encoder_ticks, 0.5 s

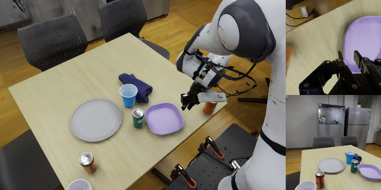R joints -2 21 -24 -143 57 149 -54, 391 -171 88, 11 28 -95, 40 87 30, 31. Camera 79 390 907, 48 -42 -77, -66 -75 0
2030,2292,1775,423,2694,3744,1437,31

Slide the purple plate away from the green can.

2016,2300,1786,433,2708,3750,1420,32
